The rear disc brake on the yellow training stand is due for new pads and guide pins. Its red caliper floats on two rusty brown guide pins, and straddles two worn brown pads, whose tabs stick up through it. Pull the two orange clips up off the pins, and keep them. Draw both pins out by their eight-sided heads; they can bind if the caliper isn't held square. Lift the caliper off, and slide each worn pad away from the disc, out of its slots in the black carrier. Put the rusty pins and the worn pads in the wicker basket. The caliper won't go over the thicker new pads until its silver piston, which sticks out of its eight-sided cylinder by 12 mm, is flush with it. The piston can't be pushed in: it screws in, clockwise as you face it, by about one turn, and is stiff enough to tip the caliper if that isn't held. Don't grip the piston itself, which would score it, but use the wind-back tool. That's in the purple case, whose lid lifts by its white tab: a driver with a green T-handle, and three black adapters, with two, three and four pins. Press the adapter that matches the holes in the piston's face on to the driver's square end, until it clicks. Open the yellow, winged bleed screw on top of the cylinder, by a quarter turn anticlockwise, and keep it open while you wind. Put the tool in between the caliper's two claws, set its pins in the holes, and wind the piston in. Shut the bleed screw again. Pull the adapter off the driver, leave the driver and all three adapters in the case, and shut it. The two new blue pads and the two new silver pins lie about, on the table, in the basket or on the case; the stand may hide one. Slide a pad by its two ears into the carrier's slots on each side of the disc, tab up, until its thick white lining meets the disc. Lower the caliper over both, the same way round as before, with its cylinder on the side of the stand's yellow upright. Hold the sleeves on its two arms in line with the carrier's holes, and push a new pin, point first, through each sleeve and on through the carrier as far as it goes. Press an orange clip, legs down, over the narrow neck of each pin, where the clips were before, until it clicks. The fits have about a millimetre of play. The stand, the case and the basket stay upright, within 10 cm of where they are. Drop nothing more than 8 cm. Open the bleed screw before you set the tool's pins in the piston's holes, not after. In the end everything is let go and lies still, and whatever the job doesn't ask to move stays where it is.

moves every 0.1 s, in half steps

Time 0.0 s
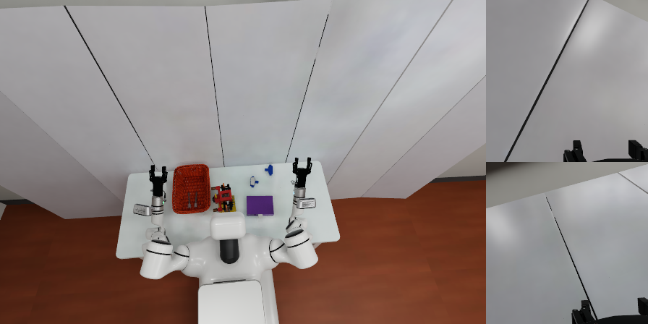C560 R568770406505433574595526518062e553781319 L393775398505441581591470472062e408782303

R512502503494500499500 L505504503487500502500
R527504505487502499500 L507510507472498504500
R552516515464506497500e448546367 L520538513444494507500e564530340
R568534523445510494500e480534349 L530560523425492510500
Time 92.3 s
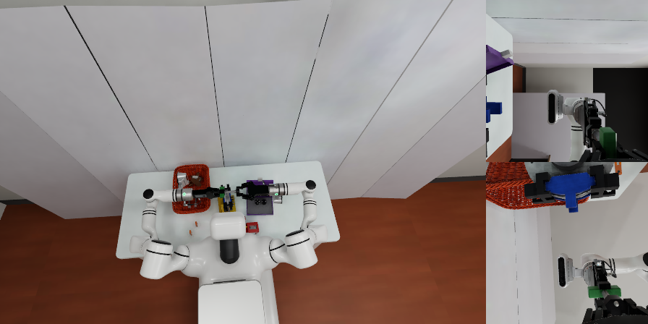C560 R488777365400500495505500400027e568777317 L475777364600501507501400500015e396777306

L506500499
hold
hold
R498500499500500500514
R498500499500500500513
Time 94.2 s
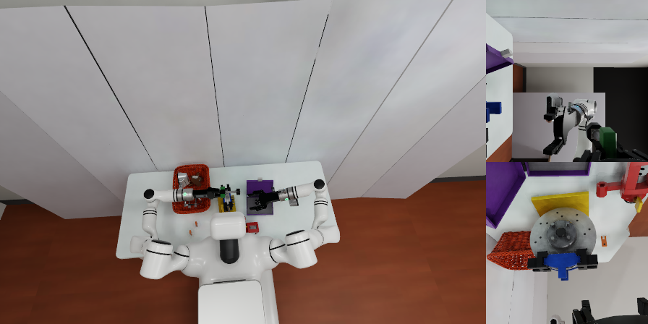C560 R504801359409540492509501400061e578772313 L476777364600501507501400500015e397777306

R523622439506496445500
R522622434506494445500
R525618438506494445500
R526596455505496454500
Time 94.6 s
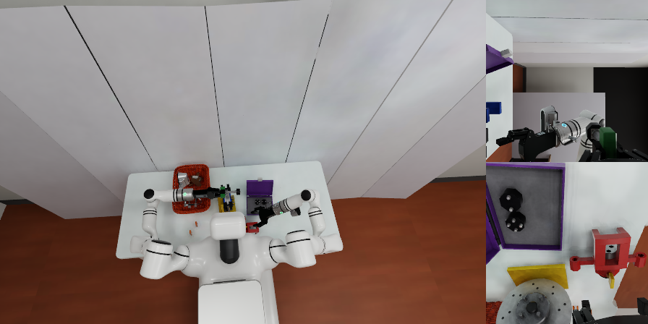C560 R509826346432572490514500401061e579775304 L476777364600501507501400500015e397777306

R525576471504496463500
R510550487504498479500
R493532493503500492500
R492516497
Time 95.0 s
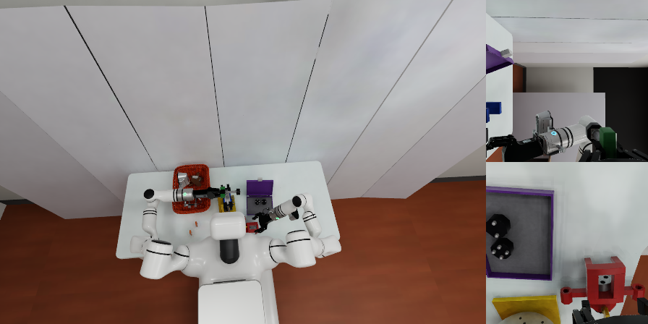C560 R510836343442581491515500401061e577776302 L476777364600501507501400500015e397777306

R496504500
hold
hold
R490514501
R481530500
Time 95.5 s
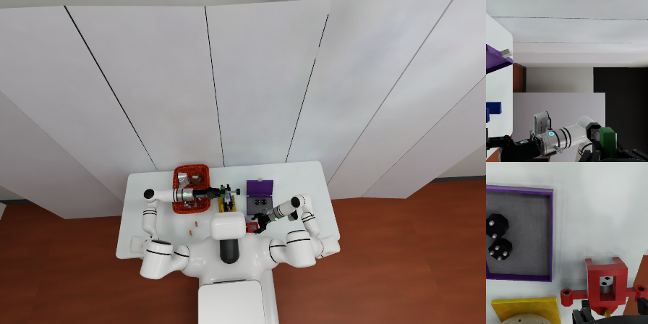C560 R509838343443581491515500401061e576777302 L476777364600501507501400500015e397777306

R473538495
R472540497
R474532496
R480526497
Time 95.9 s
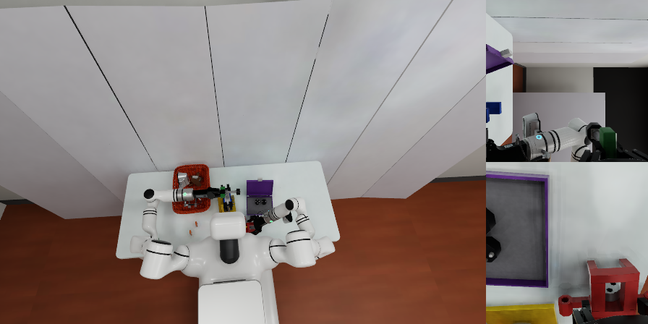C560 R504845342443581491515500401061e572779301 L476777364600501507501400500015e397777306

R489514498500498500460
R497506498500498500460
R500502500500500500460
R500502500500500500460
